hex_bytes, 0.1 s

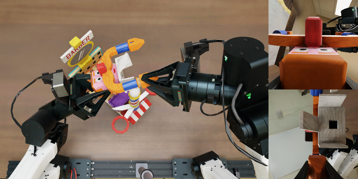R 35 453 159, -91 34 24, 25 91 -31, 19. L -70 534 177, 85 -41 33, 18 -37 -91, 54. Camera 896, 1 96 29, 100 -1 0

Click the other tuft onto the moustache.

7EF7FF8077FA7F4804FAC8008008008008008009A0
